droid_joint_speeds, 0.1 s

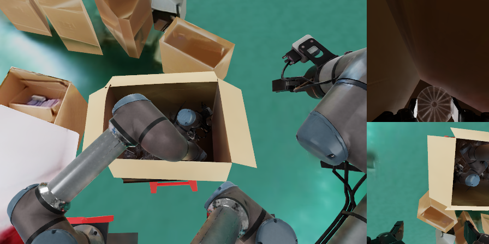R joints 46 -128 111 -94 -71 -41, 367 -350 775, 47 0 -89, -1 100 0, 87. L joints 41 -11 81 -189 -94 -165, 586 -202 52, 26 -39 -88, -89 -45 -7, 52. Camera 38 -48 1312, 41 -2 -91, -5 -100 0

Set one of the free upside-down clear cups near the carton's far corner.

[0.00, 0.00, 0.00, 0.00, 0.00, 0.00, 0.00, 0.00, -0.01, 0.01, 0.00, 0.00, 0.00, 0.86]
